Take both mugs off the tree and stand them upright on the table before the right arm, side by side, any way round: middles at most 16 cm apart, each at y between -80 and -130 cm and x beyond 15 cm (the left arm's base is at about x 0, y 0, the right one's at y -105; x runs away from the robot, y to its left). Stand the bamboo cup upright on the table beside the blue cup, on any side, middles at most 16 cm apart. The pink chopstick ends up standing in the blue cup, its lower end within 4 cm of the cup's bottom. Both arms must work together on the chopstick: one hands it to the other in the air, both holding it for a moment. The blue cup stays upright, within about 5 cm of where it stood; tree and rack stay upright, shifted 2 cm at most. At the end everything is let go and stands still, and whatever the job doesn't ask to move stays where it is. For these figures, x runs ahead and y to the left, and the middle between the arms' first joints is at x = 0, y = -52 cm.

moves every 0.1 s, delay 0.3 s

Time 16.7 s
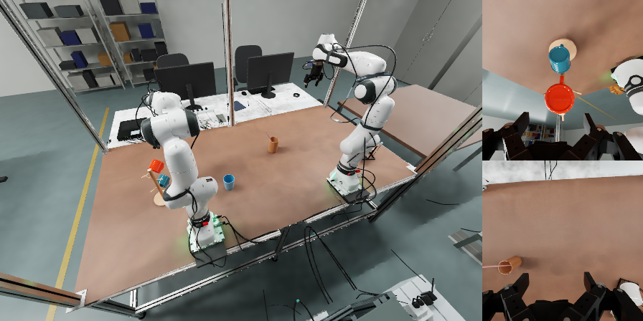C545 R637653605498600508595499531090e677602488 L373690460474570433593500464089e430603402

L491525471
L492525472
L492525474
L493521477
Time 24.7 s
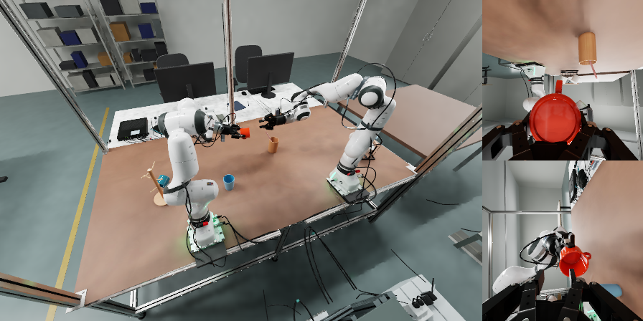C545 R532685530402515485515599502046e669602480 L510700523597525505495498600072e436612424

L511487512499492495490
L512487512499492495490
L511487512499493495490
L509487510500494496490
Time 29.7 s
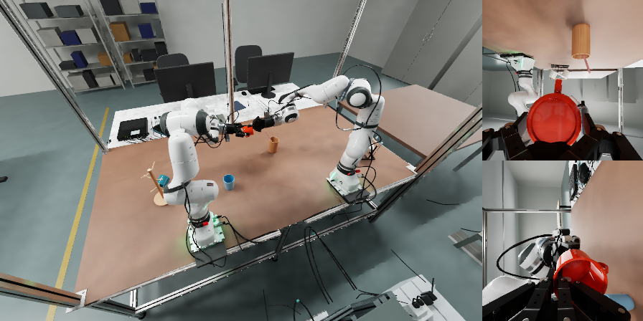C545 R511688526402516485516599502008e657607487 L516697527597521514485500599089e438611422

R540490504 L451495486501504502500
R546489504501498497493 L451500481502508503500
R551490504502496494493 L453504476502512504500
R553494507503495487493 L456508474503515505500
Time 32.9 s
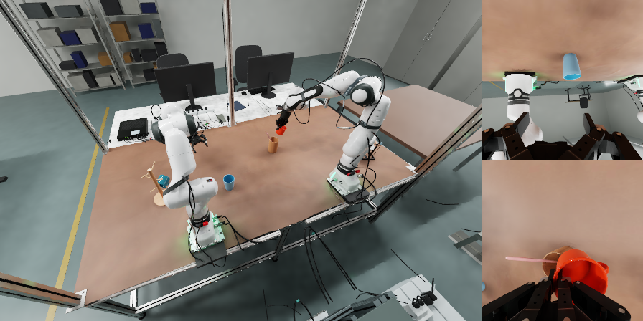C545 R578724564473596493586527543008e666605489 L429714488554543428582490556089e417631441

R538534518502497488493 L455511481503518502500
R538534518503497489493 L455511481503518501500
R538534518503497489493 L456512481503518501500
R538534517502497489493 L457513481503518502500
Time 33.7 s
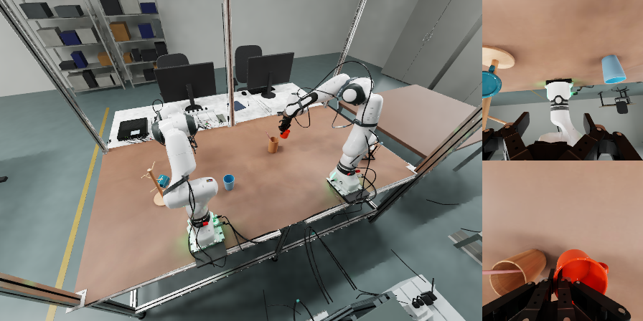C545 R591743573489599498586511551008e661609499 L406720479527549418596492527089e417631441

R532526513502497491493 L459507474504519502500
R527517509501498493493 L459506473504519501500
R523509505500499494493 L458506473504519501500
R520503503500500495493 L458506472503519501500
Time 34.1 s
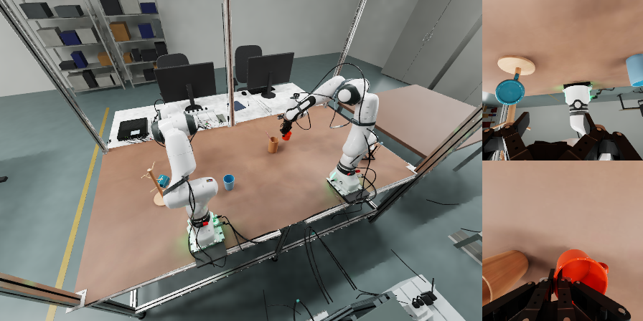C545 R597751577495600500584504554008e658612503 L395724475513552416599495511089e417629439

R519501502500500495493 L460506472503518501500
R519501501500500495493 L469504477502514501500
R520501501500500495493 L473503479502513500500
R518501499500500496493 L474502481502512500500
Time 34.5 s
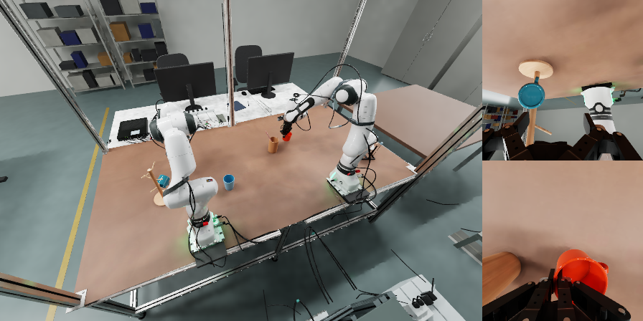C545 R598753578496600500584503555008e657613505 L384727470498555417600497495089e418625436

R514501497499501497493 L475501483502512500500
R509500495 L477501483502511500500
R505499495 L481500485501510500500
R501498496 L482499486501509500500
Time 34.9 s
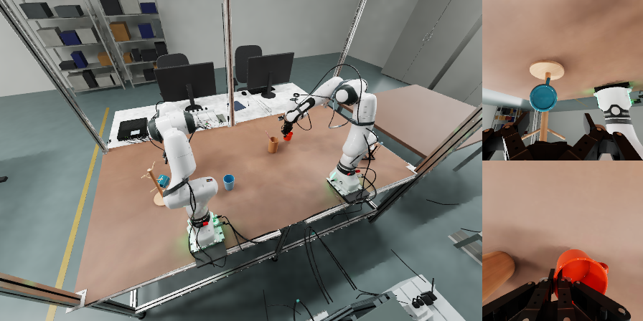C545 R602754580499600501583500556008e658613505 L379728466490556418599498487089e418622433

R500497497 L483499487501508500500
R500497498 L482499488501508500500
R499497498 L482499488501508499500
R499497498 L483499488501508499500
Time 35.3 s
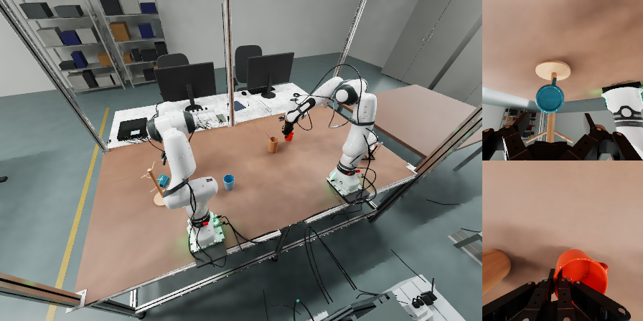C545 R603755579500600500584500555008e658613505 L375729465486557419598500482089e419620431

R499497498 L486498489500507499500
R500497498 L488498490500506499500
R500498498 L490497492500506499500
L490497493500506499500
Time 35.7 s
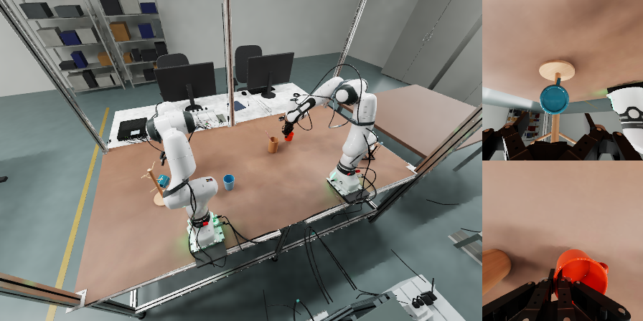C545 R603754579500600500584500555008e658613505 L373730463483558420598500479089e419620430

L491497493500505500500
L491497493500505500500
L493497493500504499500
L495498494
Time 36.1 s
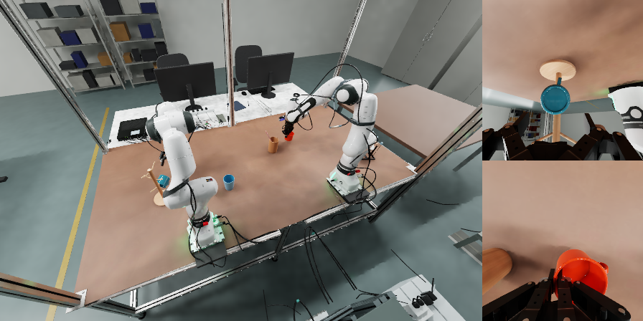C545 R603754579500600500584500555008e658613504 L372730463482558420598500478089e419619430

L497498497
hold
hold
L500502502
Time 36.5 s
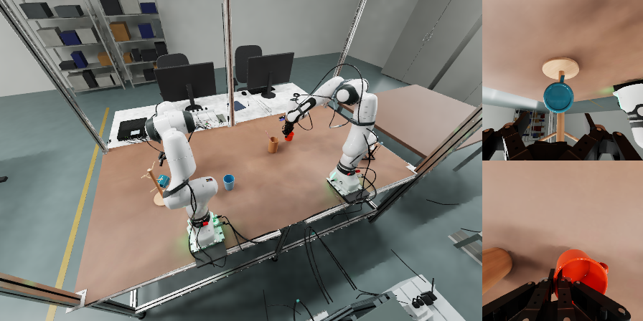C545 R603754578500600500584500555008e659613504 L371729461480558421597499474089e419618428

L501502501
L501502501
L500502501
L500501502
L500501502
L500501502
L500501502
R499509501 L499506496
R499516501501500499493 L498511491
R499525501 L496517483499499501500
R499533502502500499493 L494521476
R497535503503500499493 L492522471
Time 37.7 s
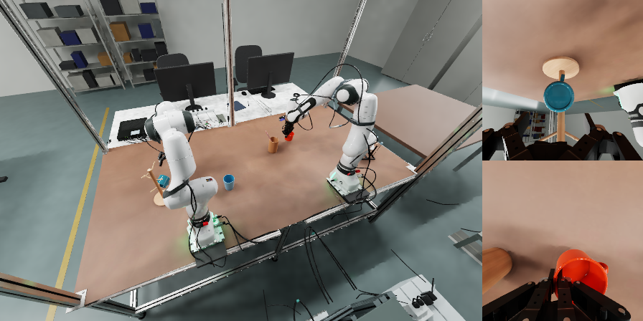C545 R603754578500600500584500555008e658613505 L370730461479558421596499474089e419617427

R497535503503499499493 L492522470
R496526503503499500493 L492521469
R496516504 L493519470
R496509504 L495515474
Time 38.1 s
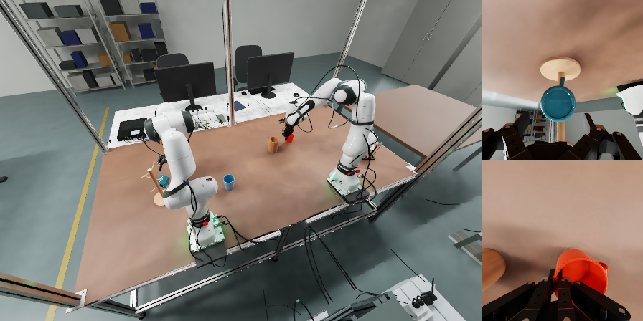C545 R604761578501600500584499554008e656615507 L368736454479557421596498473089e418618427

R496505504 L496511477
R496505504502499500538 L498505485
R497505504502499500538 L500501491
R497505503502499499538 L500498495
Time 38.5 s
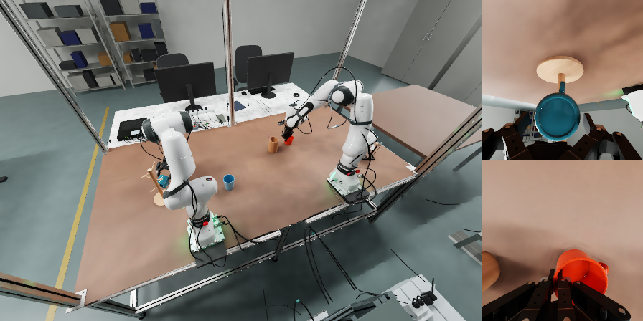C545 R604764578501600501584499554008e655617509 L366742447480557420596497474089e416618426

R499505502501500499527 L500497496
R500495502501500499515 L500497496
R501484502 L500497496
R500468502 L500496496
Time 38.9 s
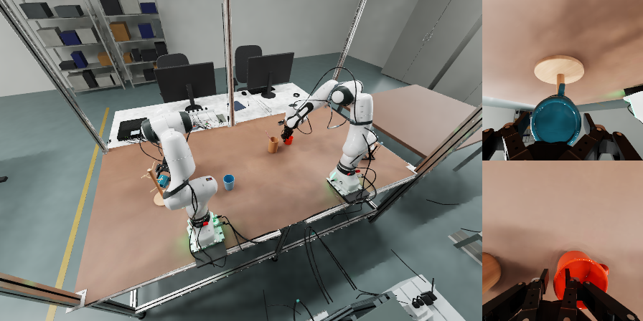C545 R603765578501600502584498555043e655617509 L366743445480557420596497474089e416618426

R500454500499500500500 L500496497
R502448497 L500497498
R496445490497501503500 L500498499500500500460
R489446484496502507500 L500500499500500500460
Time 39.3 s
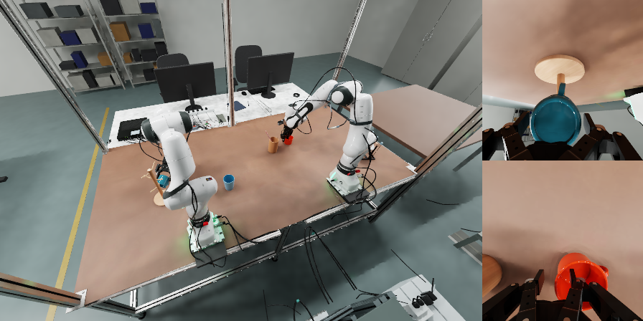C545 R602761580501600504584497555046e655616507 L366743445480557420597499475089e416617426

R484452479494502509500 L500501500499500500460
R479456473493502511500 L500502500499500500460
R477458471492502513500 L500502500499500500460
R477462471492501513500 L500502500499500500460
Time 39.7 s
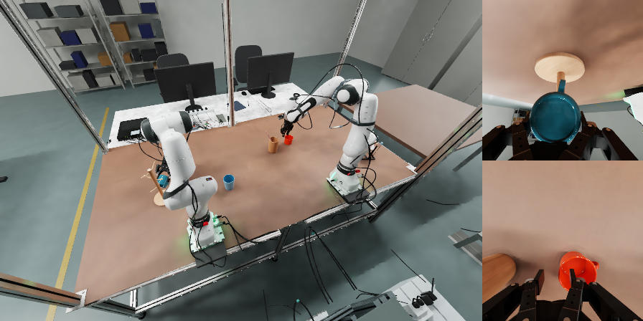C545 R598748579497600504585500553046e659611502 L366742444479557421597500475072e417616424

R477461470492501514500 L501498506
R477460470492501515500 L503493511
R478461471492501514500 L504490515
R478460470492501515500 L505485521
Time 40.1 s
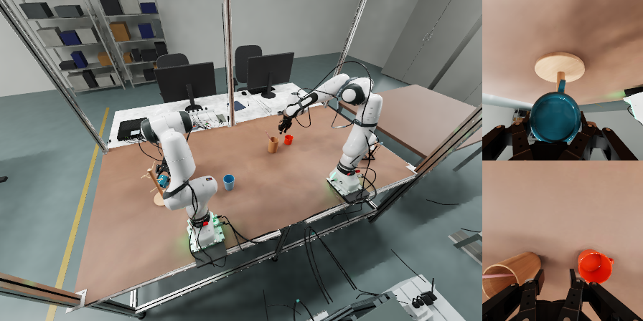C545 R589738574486599499586513550046e662608497 L366742444479557421597500475072e417616424

R476459470492501515500 L507480524
R477461471493501515500 L508479525
R476460470493501515500 L510478525
R475459470493501515500 L511479525499498498490
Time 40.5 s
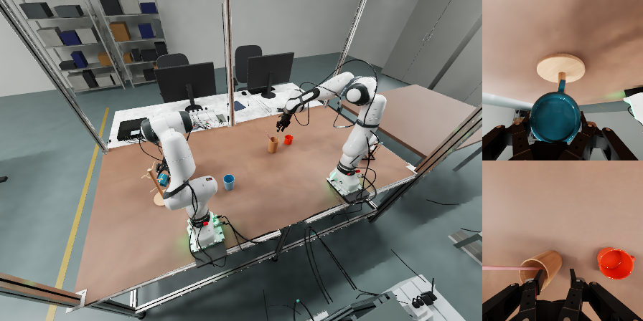C545 R581729569472596494585527545046e664606493 L366740447478558421596501474072e417616425

R476460471493500515500 L512480524499498497490
R475459471494500515500 L514480524499497496490
R474458470494501516500 L517480524498496496490
R475460471494501515500 L518481523498496495490
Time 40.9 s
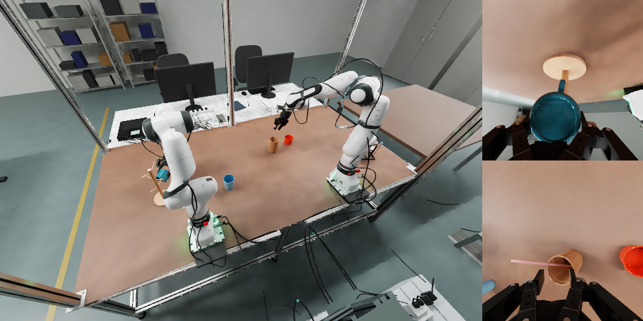C545 R572720563460591490582540541046e666604489 L366734453476557422596503472072e418616425

R470455468493501517500 L525475525497492494490
R465450465493501519500 L533469526497488493490
R461446463493502521500 L542460528496482492490
R459443462493502522500 L548455529496479492490
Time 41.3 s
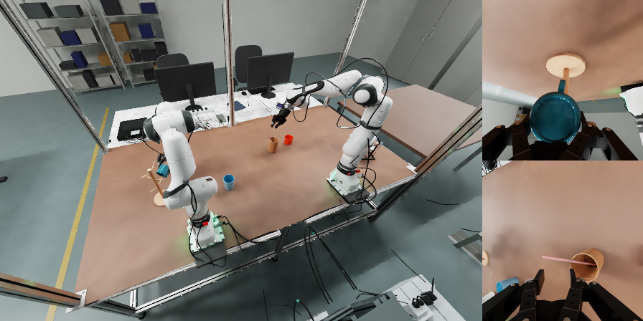C545 R563711557448585487577553535046e668603485 L369728458476557421596504474072e419616426

R464450466494501520500 L547457528496478492490
R471457471495501517500 L545462527496479493490
R477465476496500514500 L541468525496481493490
R480469479496500513500 L540470525496482493490
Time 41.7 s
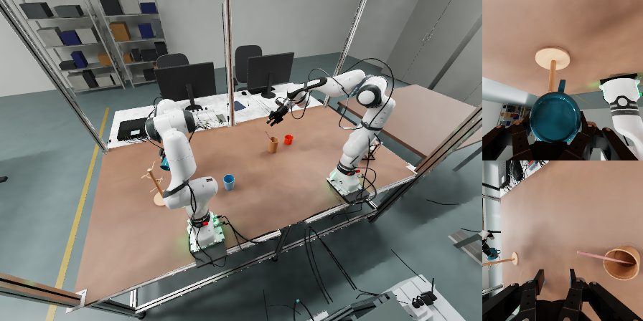C545 R551698549433572484567569527046e670602481 L379715463492555417600500490072e420617427

R480470480497500513500 L540469525496482493490
R480471481497500513500 L539469525496483493490
R479471481498500513500 L539467525497483493490
R478471481498501513500 L540465525497482493490
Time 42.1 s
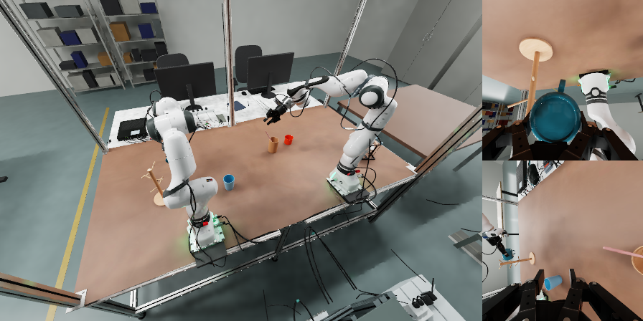C545 R544692544426565482561576522046e670602479 L389705467508553415600497508072e419619430

R478471482498501513500 L538466524497483494490
R477472483498501514500 L538464524497483494490
R476472484499502514500 L538464525497483493490
R476474485499502513500 L537465525497484493490
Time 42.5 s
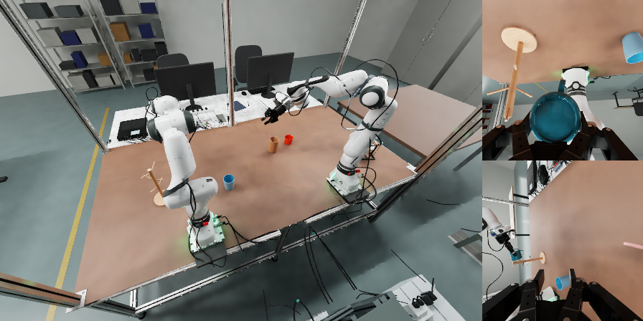C545 R540688540421558481555581519046e670602478 L397696471521551416597495522072e419621431

R474476484499503514500 L537465525497484493490
R471478483498503514500 L538464525497483493490
R475481486499503513500 L533470522497486493490
R472486486498503513500 L532472522498487493490
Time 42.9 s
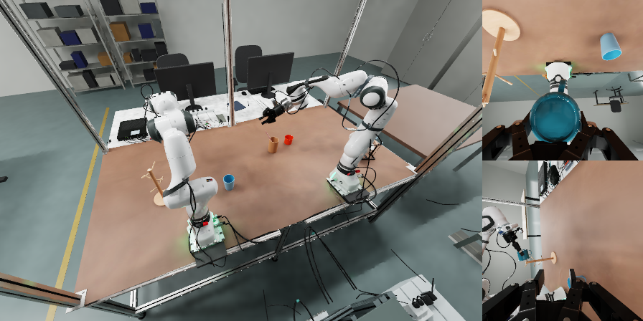C545 R533684535415548481546588514046e670602478 L408685476538548421592494540072e418622432

R468490485497503515500 L532473522498487493490
R463496484497504516500 L536473523497486493490
R461500483497504516500 L537473522497485493490
R460505484497503516500 L538475522497485493490
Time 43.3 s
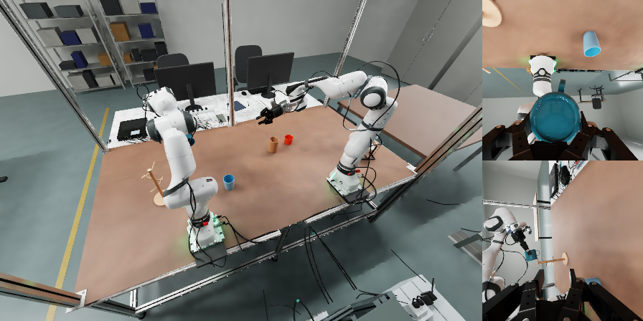C545 R527680531410539481538592510046e669602478 L416679480549546426585493552072e417622432

R461507486497503515500 L539476521498484493490
R465505490497503514500 L541479520498484493490
R469503493498503513500 L544482519499483493490
R477496498499503511500 L546485518499483494490
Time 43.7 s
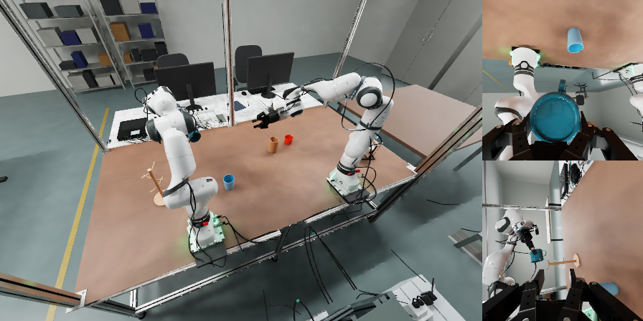C545 R518684523405526483525597504046e663604481 L426673486563541434575493566072e417622432

R483490501500502508500 L547487517499482494490
R488486503501502507500 L547490517499482494490
R490483504502502506500 L546492516499482493490
R491483503502502506500 L545495516499482493490
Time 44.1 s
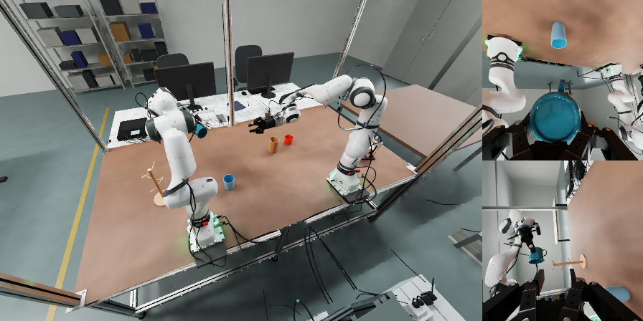C545 R512689521403519483519598501046e659606485 L436671492573538444563493577072e419619429

R492484503502502506500 L545497517499482493490
R494488502501501505500 L544499517499482493490
R496492502500501503500 L543500517499483493490
R499497503 L542502517499483493490
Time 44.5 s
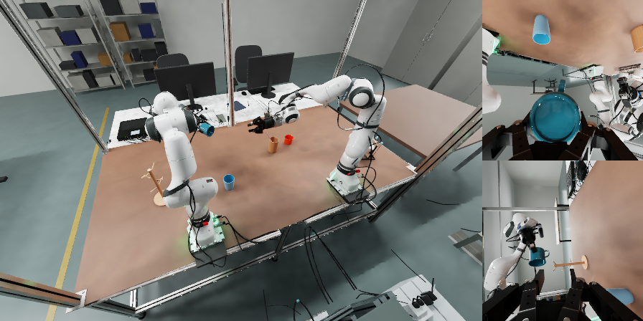C545 R511688521403517484517598501046e658606485 L446673497581535454551493586072e421616426

R500499503 L541503517499484494490
R500500502 L541504517499484494490
L540503518499484494490
L540503518499484494490
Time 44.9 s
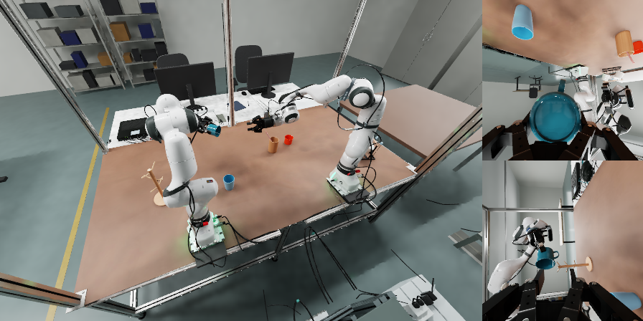C545 R510685521402514485514599502046e658606485 L458678502589532468536494593072e424612422

L539503518499484494490
L539503519499484494490
L538503519500484494490
L538503520500484494490
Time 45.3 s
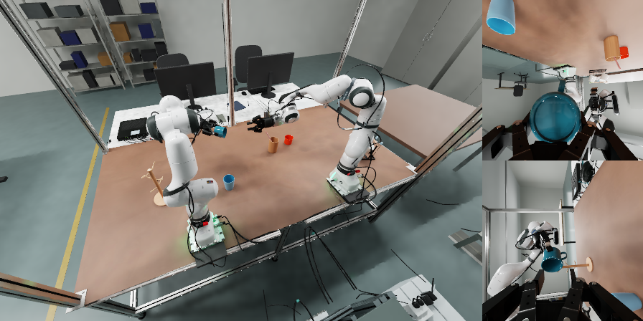C545 R510685522402514485514599502046e658606486 L468685506593530479523496597072e427610419

L538503520500484494490
L537502520499484494490
L535501519500485494490
L526496516500488495490
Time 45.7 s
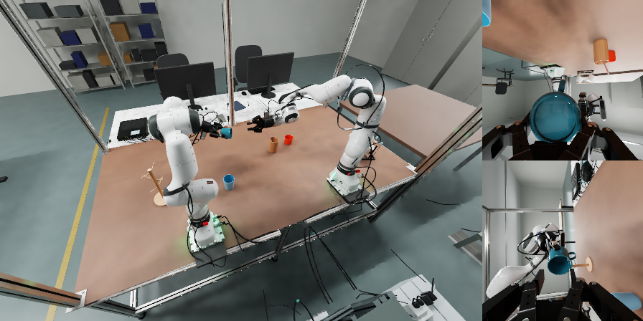C545 R510685522402514485514599501046e658606486 L478691510596527492509498600072e430609418

L523494515501489495490
L519492515502490495490
L518491515502490495490
L517491514502491495490
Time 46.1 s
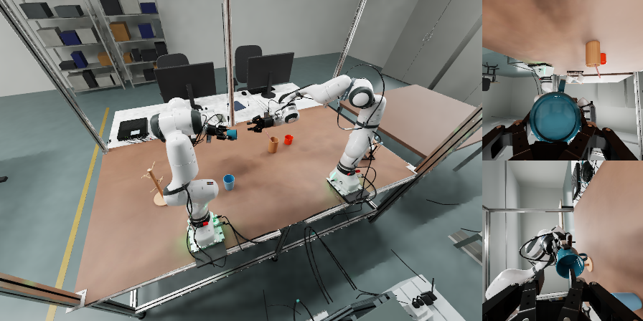C545 R510685522402514485514599502046e658606486 L486696513597526501499500600072e432609417

L515489513503493496490
L513488512503493496490
L512488513504494496490
L513488513504493496490
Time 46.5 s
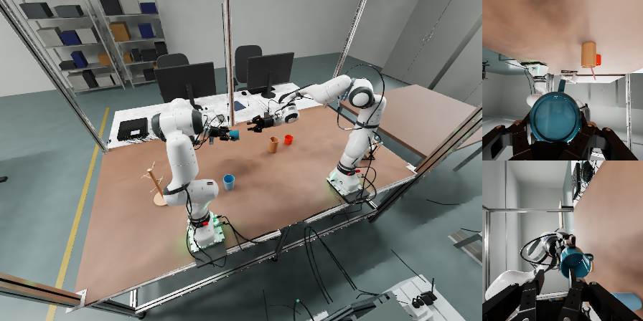C545 R510685522402514485514599501046e658606486 L490699515597525507493502600072e433608417

L513488513504494496490
L513488512504494496490
L510486511504495496490
L508485510504495496490
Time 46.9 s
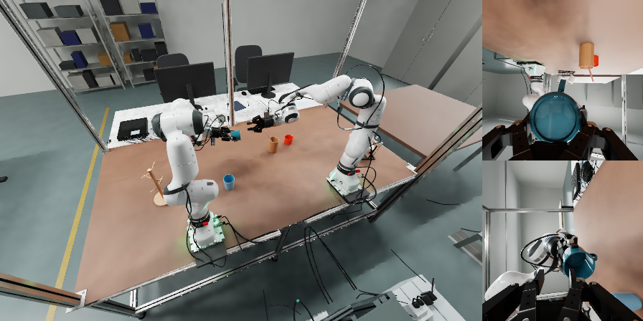C545 R510685522402514485514599501046e658606486 L492700516596525510489503599072e434608417

L506484510504496496490
L505484510504496496490
L505483510504497496490
L505483510504497496490
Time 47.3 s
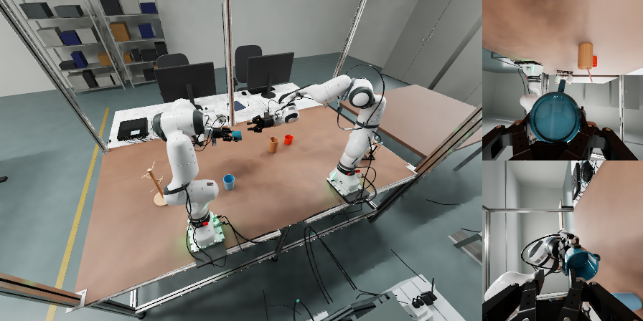C545 R510685522402514485514599501046e658606486 L493701517596525511488503599072e434608417

L505486507504497497490
L504490505503498498490
L502495502
hold
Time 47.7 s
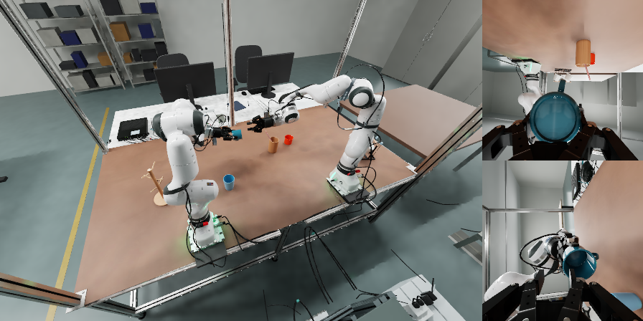C545 R510685522402514485514599501046e658606486 L494698519597522514486501599072e434608416

hold
hold
hold
hold
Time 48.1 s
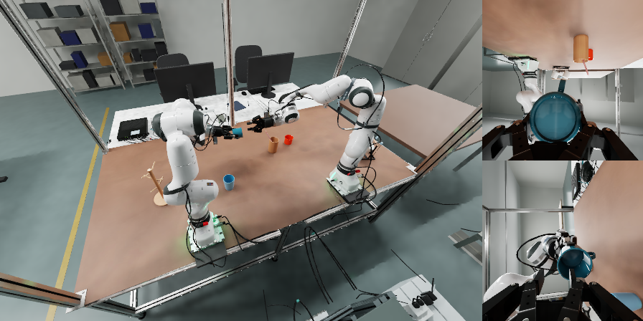C545 R510685522402514485514599501046e658606486 L495696519597521515485500599072e435608416

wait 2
R492502498
R484504497
R474507495
R466509494501500500500
R461511494
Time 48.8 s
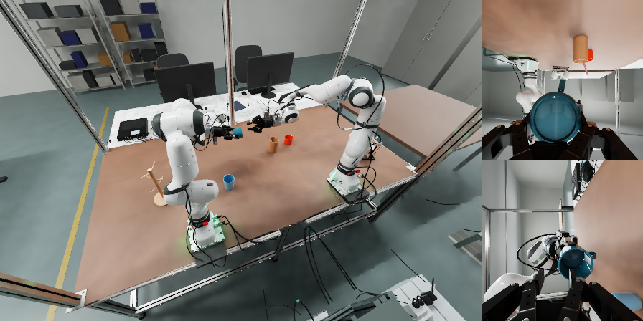C545 R509685521402514485514599501046e657607487 L495697519597521515485500599072e435608416

R459511495
R463510497
R468508498
R479505500
